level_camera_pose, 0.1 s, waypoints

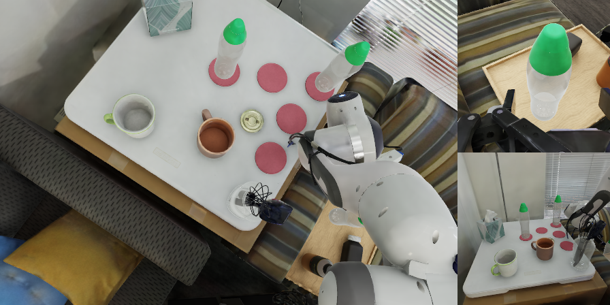R 505 882 22, 41 60 -69, -86 -1 -51, 88. Camera 852, 14 97 17, 99 -14 0
R626721256541560431414499449088

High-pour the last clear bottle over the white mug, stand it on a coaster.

R628723253541560431414499448087
